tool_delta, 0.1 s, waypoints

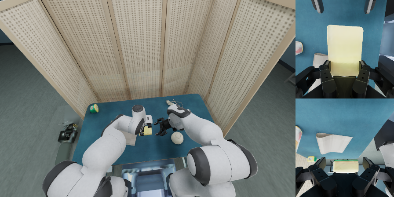R 41 923 428, -78 62 -7, 9 -1 -100, 85. L -73 912 413, 1 100 1, 10 1 -99, 57. Camera 1123, -2 77 64, 100 3 0

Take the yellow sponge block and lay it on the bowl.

R500500500500500500500 L501496503499499500460
